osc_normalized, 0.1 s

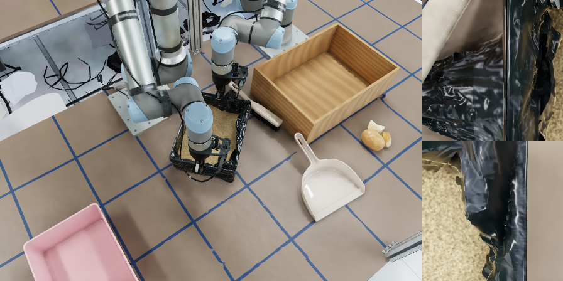R 423 -366 76, -1 0 -100, 66 -75 -1, 7. L 214 -128 78, 0 0 -100, 66 -75 0, 7. Camera 872 -635 1098, -43 30 -85, 57 82 0

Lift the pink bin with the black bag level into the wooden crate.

[0.004, -0.002, 0.026, 0.000, 0.000, 0.000, 1.00, 0.003, -0.004, 0.025, 0.000, 0.000, 0.000, 1.00]
